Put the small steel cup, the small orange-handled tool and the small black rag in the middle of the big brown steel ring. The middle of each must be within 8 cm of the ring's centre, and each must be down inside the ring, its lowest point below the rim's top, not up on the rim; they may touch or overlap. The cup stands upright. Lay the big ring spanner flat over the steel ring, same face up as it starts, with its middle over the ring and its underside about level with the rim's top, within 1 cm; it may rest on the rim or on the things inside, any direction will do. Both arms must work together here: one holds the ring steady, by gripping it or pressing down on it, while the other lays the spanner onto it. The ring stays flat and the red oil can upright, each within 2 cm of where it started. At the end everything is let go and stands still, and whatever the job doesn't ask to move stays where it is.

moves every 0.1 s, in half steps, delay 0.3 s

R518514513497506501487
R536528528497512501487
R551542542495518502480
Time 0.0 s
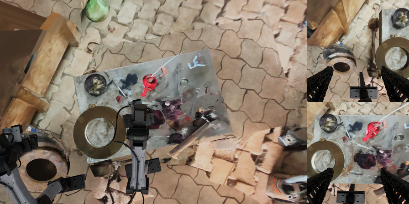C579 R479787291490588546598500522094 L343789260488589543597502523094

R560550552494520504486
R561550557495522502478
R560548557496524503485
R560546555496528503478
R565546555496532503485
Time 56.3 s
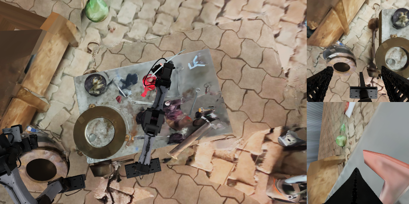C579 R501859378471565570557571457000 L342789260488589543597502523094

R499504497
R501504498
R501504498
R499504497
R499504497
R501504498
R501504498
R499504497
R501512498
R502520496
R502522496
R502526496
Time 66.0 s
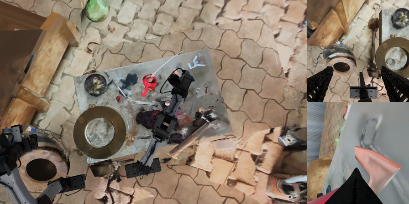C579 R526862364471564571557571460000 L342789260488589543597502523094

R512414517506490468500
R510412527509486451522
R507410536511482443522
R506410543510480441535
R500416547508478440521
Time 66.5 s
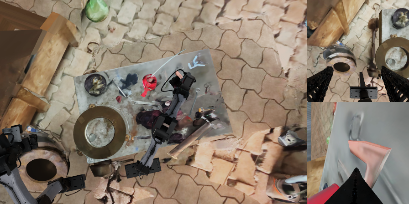C579 R529862358476575562560562449003 L342789260488589543597502523094

R503418546506478439531
R506420545508478440521
R510420544506480441534
R510420549507478442524
R510420553509480449513
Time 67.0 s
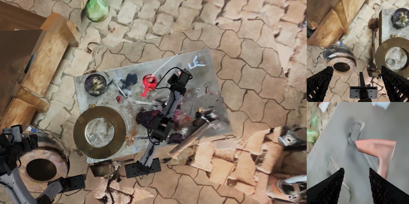C579 R532860357497586551580533450056 L342789260488589543597502523094

R507418565515480454500
R497416578525482470500
R486426582531484481500
R480430581533486491500
R478430585536486495500
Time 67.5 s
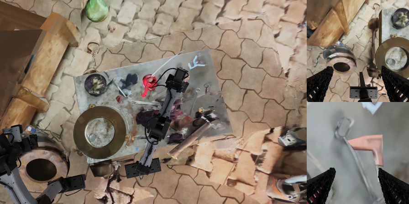C579 R537859352521591536589497455086 L342789260488589543597502523094

R475432586537486497500
R473430587538486500500
R475436581536488499500
R483446569531490499500
R492462554526494501500
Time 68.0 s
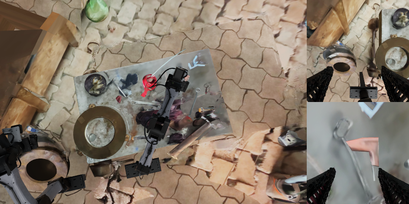C579 R537857353524590536590493457086 L342789260488589543597502523094

R503470541522496501500
R506478529518498500500
R509486519512500499500
R508492511507502499500
R505498503
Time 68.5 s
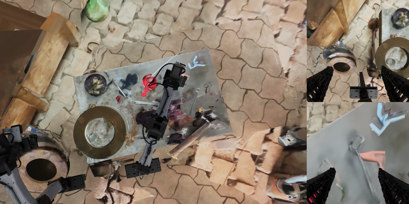C579 R534851361521586547592498461086 L342789260488589543597502523094

hold
R502502496
R501502494
R501504494
R501504494
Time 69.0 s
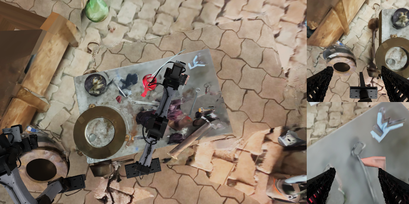C579 R534850363522584550592499461086 L342789260488589543597502523094

R501504494
R500504496
R500504496
R500502496
R520502496497502501506
R535502496497504501506
R547500498497506501500
R544504496496506500500
R535522492492504503500
R524536487487502505500
R520538490487500505500
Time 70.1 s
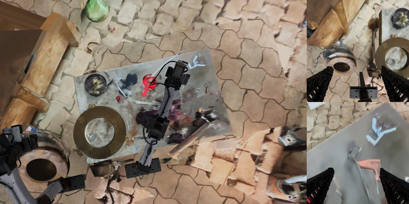C579 R540846364525581553591500458091 L342789260488589543597502523094

R520534490487500505500
R521530488489500504500
R520528490489500504500
R518528489489500504500
R513528491489498504500
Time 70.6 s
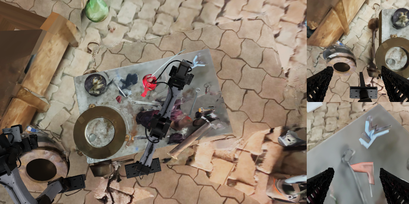C579 R544847364525582551590499456091 L342789260488589543597502523094

R507532490489498504500
R503532488489496504500
R502532490489496504500
R502530492489496504500
R502530492489496504500
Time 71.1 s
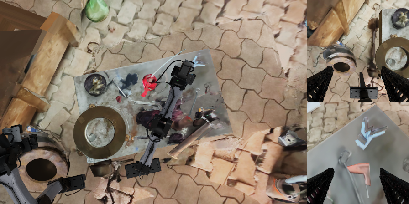C579 R546846363526582550589499455091 L342789260488589543597502523094

R502528490492496503500
R500520491494498504500
R500508496
R498504499
hold
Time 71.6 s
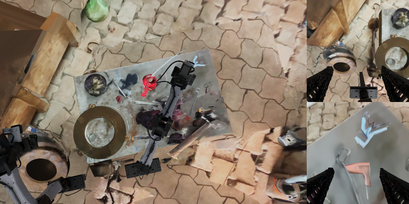C579 R547850363524584548590499456091 L342789260488589543597502523094

R498496504
R500494504
R501494503
R501494503
R498494504
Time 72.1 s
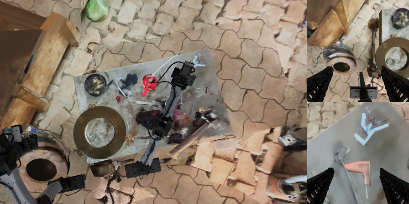C579 R547851362523585547590499456091 L342789260488589543597502523094

R501494503
R501494503
R501494503
R502512505
R503528508
R504538511
R504546511
R503550508
R502548505
R500544504
R499540502
R499542502
R500544500
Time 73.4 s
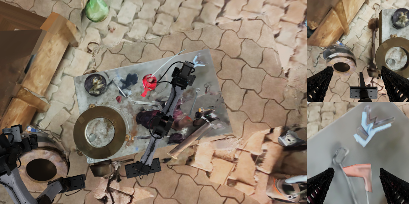C579 R547854363524585548590499456091 L342789260488589543597502523094

R499546502
R498542499
R498536499
R498530499
R498528499
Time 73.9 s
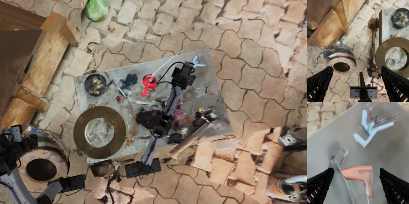C579 R548857364524585548590499456091 L342789260488589543597502523094

R499528497
R499528497
R497526496
R498518499
R500506500
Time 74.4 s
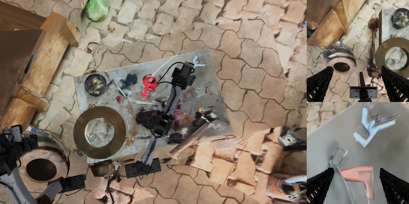C579 R548859364524585548590499456091 L342789260488589543597502523094

R499498502
R499496502
hold
hold
hold
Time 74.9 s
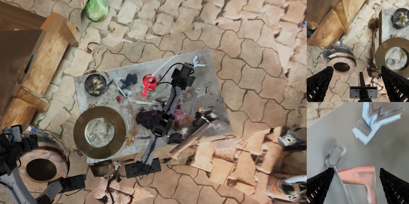C579 R548862364523585547590499456091 L342789260488589543597502523094

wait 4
R501498498500500500460
R500498500500500500460
R500498500498500499460
R498498499500500500460
R501498498500500500460
hold
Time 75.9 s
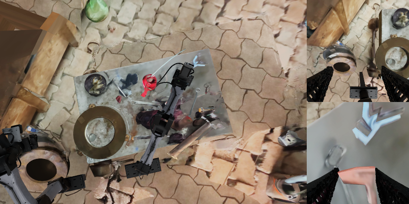C579 R548862364523585547590499456071 L342789260488589543597502523094

R497480496
R496464494
R495446491
R495428487
R495430487
R494430489
R496430494
R499430497
R500430500506500496490
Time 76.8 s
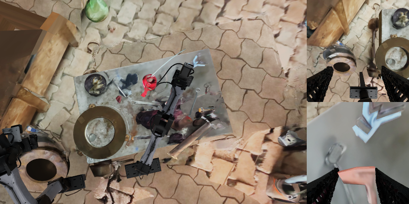C579 R547862362522586545590499456071 L342789260488589543597502523094

R500430500506500496490
R502432505507500494490
R505440509509500495490
R507460510509500495490
R505488504
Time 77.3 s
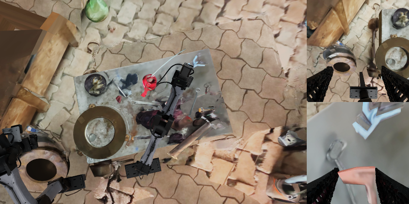C579 R546859361522587544590499456071 L342789260488589543597502523094

R502510501
R500518500
R500520500
R500518500
R501518498
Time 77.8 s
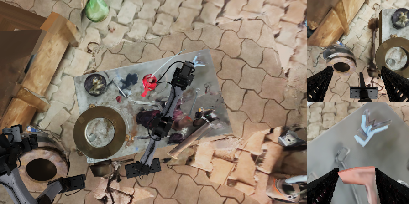C579 R547851362524585548590500457071 L342789260488589543597502523094

R503516499
R502514501
R503506504
R501506503
R502508501
R500508500
R500508500
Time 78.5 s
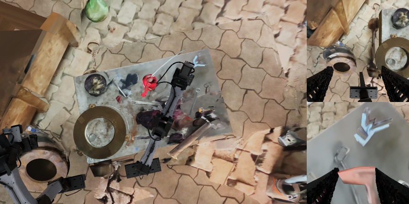C579 R547852362524585548590500456071 L342789260488589543597502523094

R500506500
R500506500
R500506500
R500506500
R500506500
R495482491
R492458485
R476448462
R463438438
R452428424
R455410437511502494490
R454412448517502492490
R451428448517502492490
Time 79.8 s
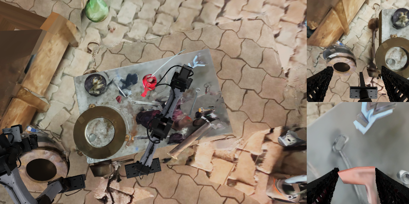C579 R542854352520589541590499456071 L342789260488589543597502523094

R451444444514502493490
R453454440511504494490
R455454439511506494490
R455452439513508495490
R453454440513508495490
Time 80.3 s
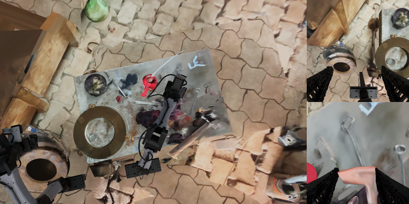C579 R533848339520588543591499459071 L342789260488589543597502523094

R450458441513508495490
R448462442511508494490
R443466442511508494490
R442468444511508494490
R441470446509510495490
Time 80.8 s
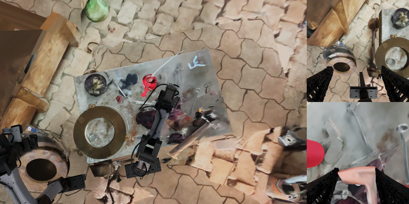C579 R522846325520588544591499459071 L342789260488589543597502523094

R440472450509510495490
R438476449509512495490
R434480447508512497490
R436482448508514497490
R437482451508514497490
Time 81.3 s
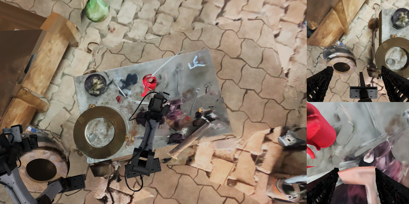C579 R508844314521587545592499460071 L342789260488589543597502523094

R436486448505514498490
R437488446504516497490
R436492444501516498490
R438496440497518496490
R438500438497518496490
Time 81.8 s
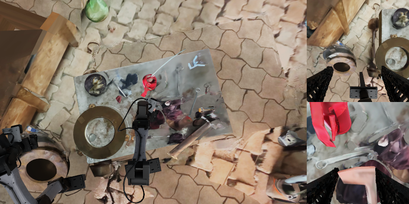C579 R489843306520584550592500462071 L342789260488589543597502523094

R442500440495518496490
R445500439495520496490
R448498442498520495490
R448496447498520495490
R447496453499520493490
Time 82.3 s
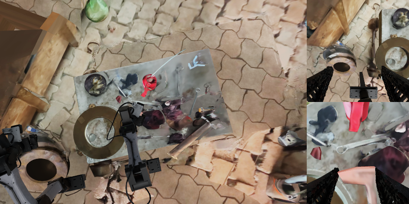C579 R470843299519585550593501462071 L342789260488589543597502523094

R446496459499520493490
R444496463500520491490
R446496464500520491490
R448498465500518491490
R453500465501518489490
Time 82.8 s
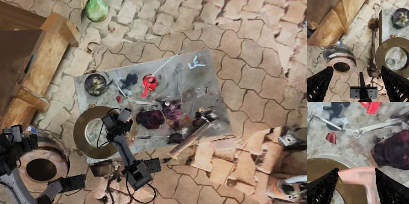C579 R454844292518585549592502462071 L342789260488589543597502523094

R453504465501518489490
R453506465501516487490
R454510467501516487490
R455516468502516486490
R465524470502514486490
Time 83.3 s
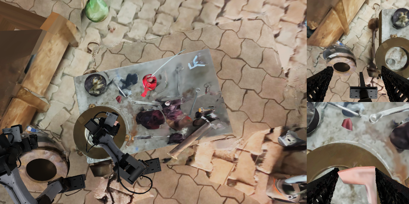C579 R436846287518586549592504460071 L342789260488589543597502523094

R477526474502514486490
R494522480502512486490
R506520487504512486490
R514520493504510486490
R518518495504508486490
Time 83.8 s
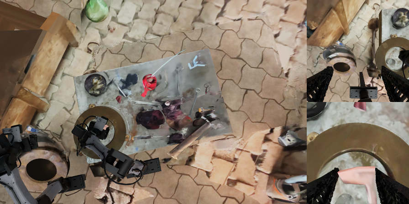C579 R421854281519586547590503458071 L342789260488589543597502523094

R514516498506506487490
R513512500508506488490
R516512499507504490490
R520512500507504490490
R522514499506504487490
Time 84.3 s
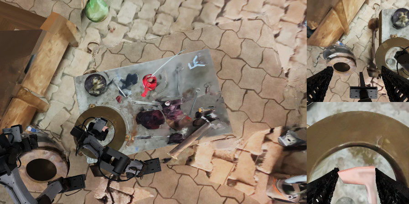C579 R420858280521587546590502456071 L342789260488589543597502523094

R529518496504504486490
R531518495503504484490
R532510493503504484490
R531506495503504484490
R531504495503504484490
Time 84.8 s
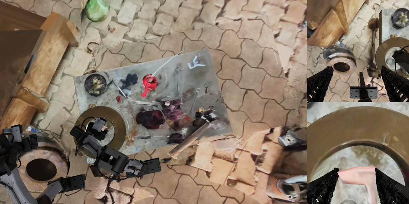C579 R418860281519586547590504456071 L342789260488589543597502523094

R531504495503504484490
R531504495505504485490
R529502494502504486490
R526502492501504487490
R521502492498502490490
